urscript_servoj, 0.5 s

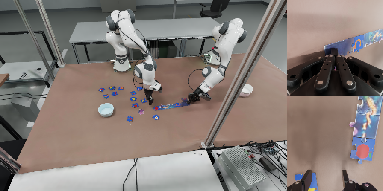R joints -2 33 20 -117 -15 147 -74, 551 -323 28, -2 4 -100, 98 22 -1, 57. L joints -20 56 -22 -87 -29 157 -6, 588 7 16, 1 -57 -82, 1 -82 57, 0. Camera 1492 -486 987, -73 9 -68, 12 99 0
servoj([-0.0268, 0.5695, 0.3571, -2.0504, -0.2603, 2.5640, -1.2885]) # right
rq_move(88) # right
servoj([-0.3533, 0.9742, -0.3810, -1.5188, -0.5022, 2.7367, -0.1039]) # left
rq_move(255) # left

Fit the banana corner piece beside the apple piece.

servoj([-0.0572, 0.4790, 0.3494, -2.2115, -0.3039, 2.6441, -1.3368]) # right
rq_move(89) # right
servoj([-0.3551, 0.9874, -0.3811, -1.5086, -0.5020, 2.7375, -0.1028]) # left
